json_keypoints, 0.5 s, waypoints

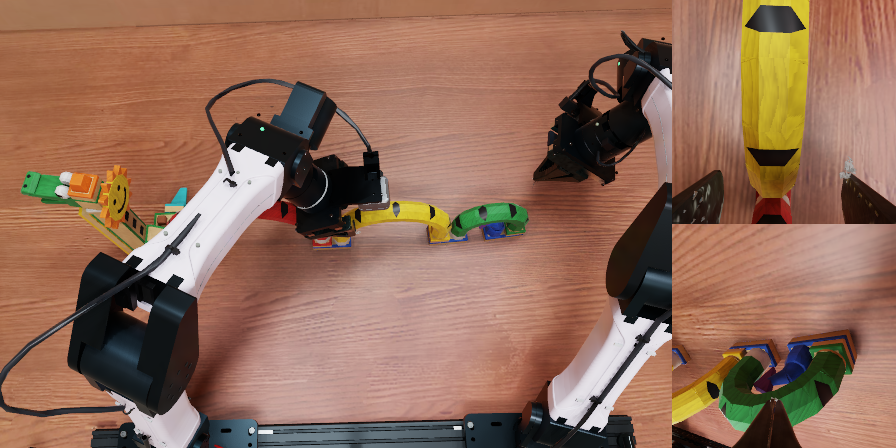R 371 -279 131, -4 47 -88, -32 -84 -44, 0. L 313 12 132, -3 -47 -88, -100 -2 4, 55. Camera 19 24 908, 34 1 -94, -2 -100 -1
{"right": {"points": [375.7, -335.6, 236.3, 373.9, -270.7, 134.9, 367.5, -287.5, 126.2]}, "left": {"points": [316.3, 68.1, 238.2, 275.6, 11.2, 133.8, 350.2, 13.0, 130.4]}}

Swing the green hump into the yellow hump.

{"right": {"points": [380.1, -327.9, 195.0, 369.1, -265.4, 92.7, 361.8, -282.4, 85.1]}, "left": {"points": [317.5, 68.7, 256.2, 280.8, 8.6, 152.0, 355.9, 9.9, 151.9]}}
